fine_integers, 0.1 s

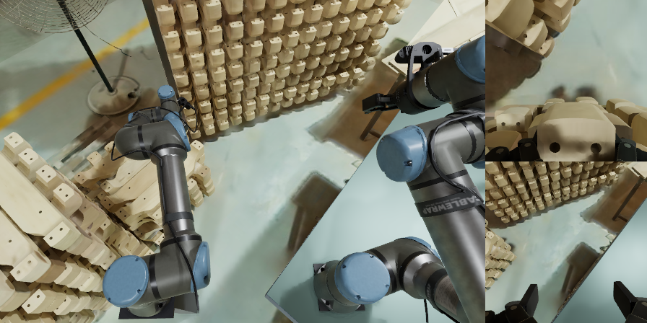R 367 -353 408, 46 0 -89, 1 -100 1, 87. L 856 340 -328, 6 -5 -100, -63 -78 0, 64. Camera -95 10 961, 50 -1 -87, -1 -100 1
36723,-35341,40795,30482,227,7380,8745,85637,33978,-32785,29324,-10429,1176,6373

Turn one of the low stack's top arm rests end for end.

36724,-35342,40799,30481,227,7382,8748,85777,33962,-31559,29343,-10439,1267,2387
